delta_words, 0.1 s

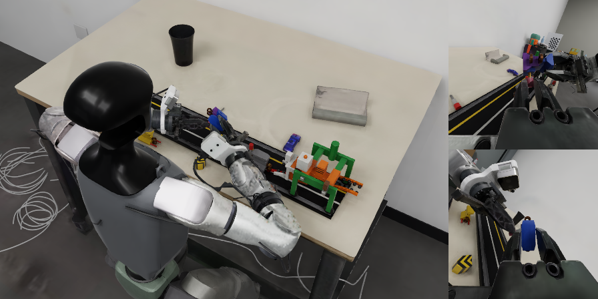R -18 763 794, -39 -16 90, 70 -69 18, 22. L -48 786 822, 100 9 0, 2 -23 -97, 11. Camera 923, 0 73 68, 100 0 0

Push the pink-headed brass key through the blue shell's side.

R right 0 tipaway 0 close 22 L right 7 up 7 away 2 tipaway 0 close 11
